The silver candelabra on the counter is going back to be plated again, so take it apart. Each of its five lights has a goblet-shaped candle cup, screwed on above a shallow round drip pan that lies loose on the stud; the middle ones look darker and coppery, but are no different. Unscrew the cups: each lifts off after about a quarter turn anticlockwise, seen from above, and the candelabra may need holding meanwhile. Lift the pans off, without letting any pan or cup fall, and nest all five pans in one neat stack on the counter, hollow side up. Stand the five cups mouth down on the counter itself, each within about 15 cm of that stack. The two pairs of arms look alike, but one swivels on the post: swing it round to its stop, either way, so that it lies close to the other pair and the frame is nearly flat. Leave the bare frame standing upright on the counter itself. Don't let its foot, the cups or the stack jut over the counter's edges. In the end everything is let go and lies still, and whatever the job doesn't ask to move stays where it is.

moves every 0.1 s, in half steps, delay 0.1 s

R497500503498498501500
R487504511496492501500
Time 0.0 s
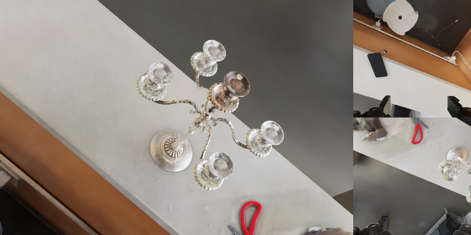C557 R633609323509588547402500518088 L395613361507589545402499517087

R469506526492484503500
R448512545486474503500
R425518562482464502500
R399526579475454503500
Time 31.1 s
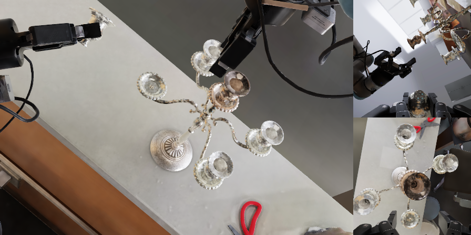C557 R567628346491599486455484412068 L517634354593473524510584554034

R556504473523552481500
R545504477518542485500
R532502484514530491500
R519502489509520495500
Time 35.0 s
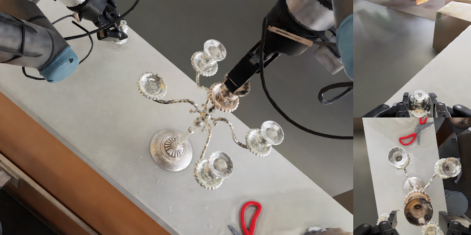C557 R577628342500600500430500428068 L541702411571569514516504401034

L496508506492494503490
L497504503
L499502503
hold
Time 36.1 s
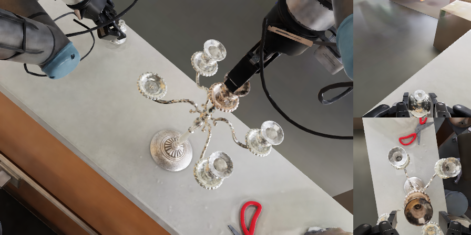C557 R577628342500600500430500428068 L540704412569571513519500402034

L500520500502502499528
L500512500502502499529
L500506500502500499529
L500502500499500498529
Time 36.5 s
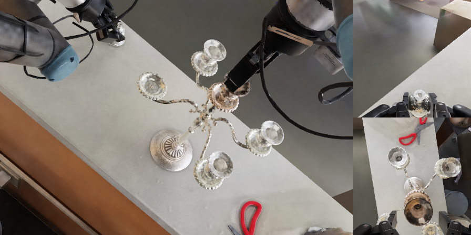C557 R577628342500600500430500428068 L540706412569571513519500402034

L497492499499500498528
L493482498500500500512
L490474497
L488464496
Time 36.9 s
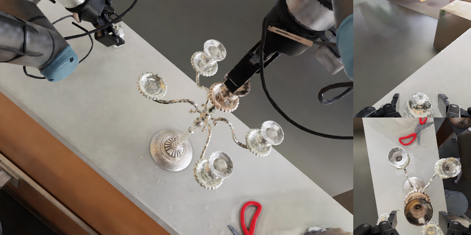C557 R577628342500600500430500428068 L540706412569571513519500402063

L488460496
L488460496
L488458496
L488458496
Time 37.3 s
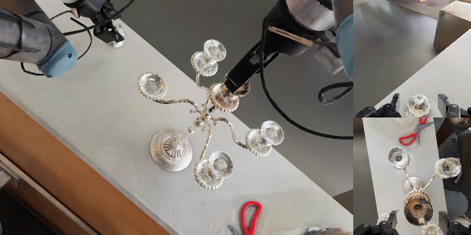C557 R577628342500600500430500428068 L539702411569571513519500402063

L490466497
L493476498
L496486499
L497490499
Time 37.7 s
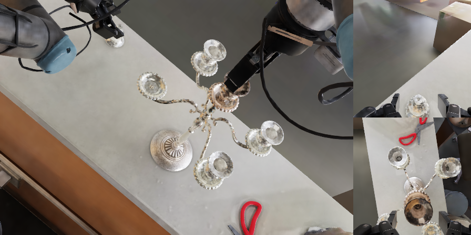C557 R577628342500600500430500428068 L538698411569571513519500402063

L497494499
hold
hold
hold
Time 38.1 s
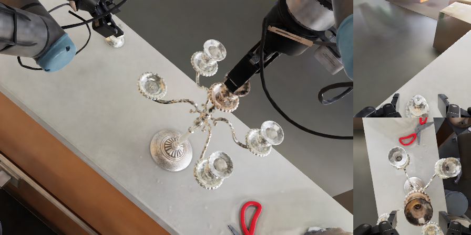C557 R577628342500600500430500428068 L537697411569571513519500402063

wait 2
L541448461502506487500
L618328363504518458500
L616330364505518460500
L597354381504516464500
L617288313503526450500
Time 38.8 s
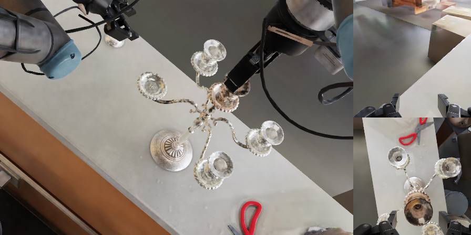C557 R577628342500600500430500428068 L546684401577563511514500401063

L587332349503522461500
L587310324501526457500
L558362368501520468500
L537406408501514478500
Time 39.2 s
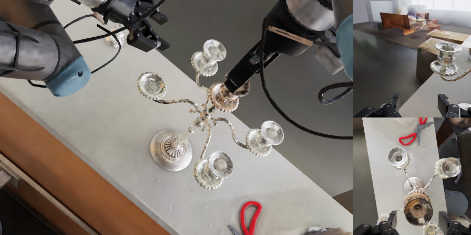C557 R577628342500600500430500428068 L558663383587549504505499400063

L521446446500508487500
L511472471500504494500
L505486485
L504494492
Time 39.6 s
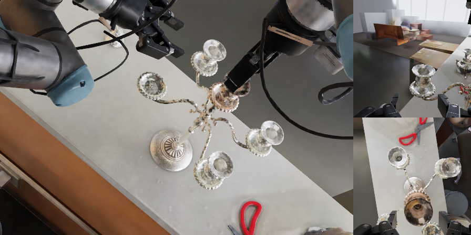C557 R577628342500600500430500428068 L561654374591542500500499400063

L501496497
hold
hold
hold
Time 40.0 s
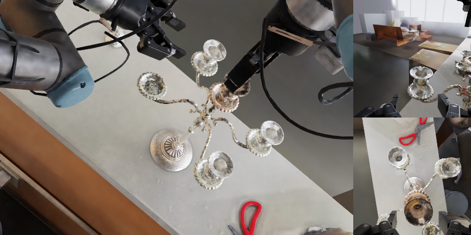C557 R577628342500600500430500428068 L561653373591542500500499400063

hold
L505500490499502498500
L514498457501506491500
L527492411499514481500
L533488364500520470500
L533488333498526465500
L524486327498526465500
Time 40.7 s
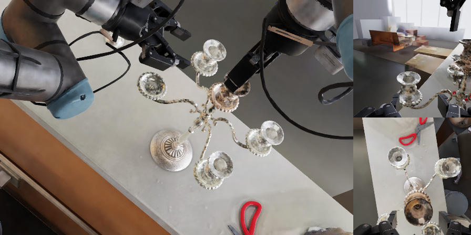C557 R577628342500600500430500428068 L564652365593535495495499400063

L514490352498524471500
L506494395497516480500
L503498437498510488500
L500502466500506494500
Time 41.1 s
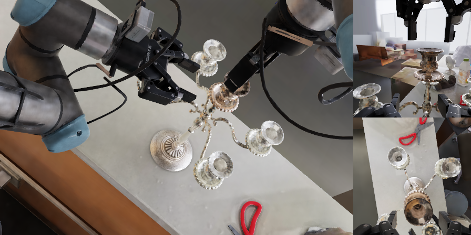C557 R577628342500600500430500428068 L566650347596523486486500401063

L500504483
L501504491
L501504496
L501504497
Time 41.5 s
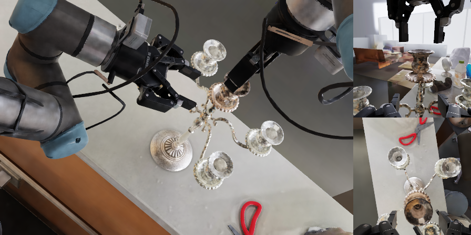C557 R577628342500600500430500428068 L566650344597521484484500401063

hold
hold
hold
hold
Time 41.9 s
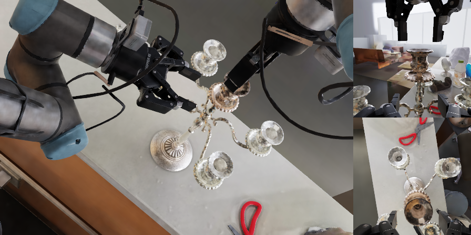C557 R577628342500600500430500428068 L567650343596521484484500401063

hold
R500506500 L510502498498500501478
R499512498 L522504496498500501478
R499520498 L532506495498500501478
R499522498 L538506493
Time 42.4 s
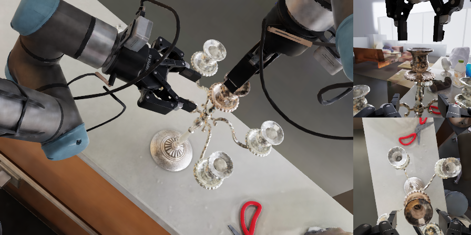C557 R577629342500600500430500428068 L568651343596521484484500401059

R499518498 L531506493500500500486
R497518499 L531506493
R497516499 L530504493
R497516499 L530504493
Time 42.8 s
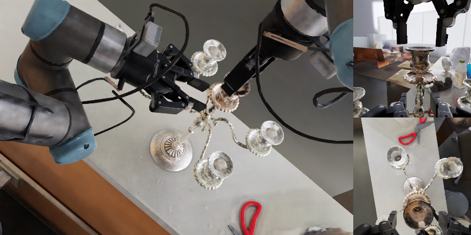C557 R576631342500600500430500428068 L571652342596521484484500401040

R497516499 L530504493
R499516498 L528504494
R500514500 L526504495
R500514500 L524504496
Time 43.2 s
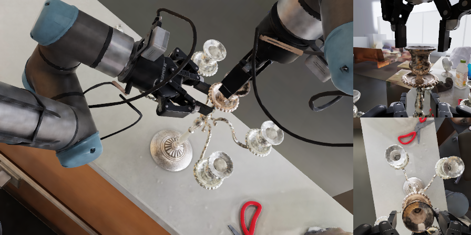C557 R576633342500600500430500428068 L575652342596521484484500401040

R500510500 L518502496
R500508500 L516502496
R500508500 L516500496
R500508500 L516500498
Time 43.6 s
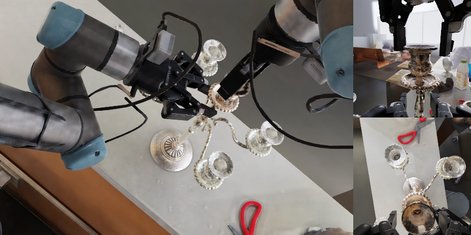C557 R576635341500600500430500428068 L577653341596521484484500401040

R500508500 L516500498
R500508500 L515500499
R500506500 L512502498
R500506500 L512500498
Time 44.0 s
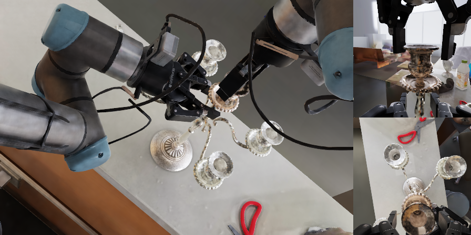C557 R576636341500600500430500428068 L579653341596521484484500401040

R500504500 L510500498
R500506500 L508500499
R500506500 L508500499
R500504500500500500460 L506500500500498500460
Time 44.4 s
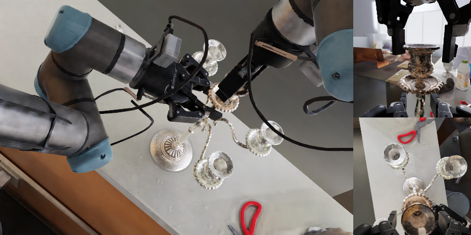C557 R576636341500600500430500428068 L580653340596521484484500401040

R500504500500500500460 L504500501500498500460
R500502500500500500460 L504498501500500500460
hold
R500500500500500500460 L502498499499500498468
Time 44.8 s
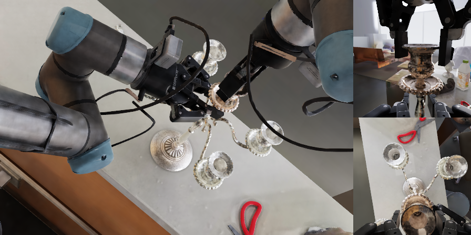C557 R576637341500600500430500428055 L581654340596522484484500401024

R500500500500500500460 L502498499499500498484
R498502501500500500460 L501498502499500498488
R498500501500500500460 L501498502500500500488
R497500499 L501498502500500500488
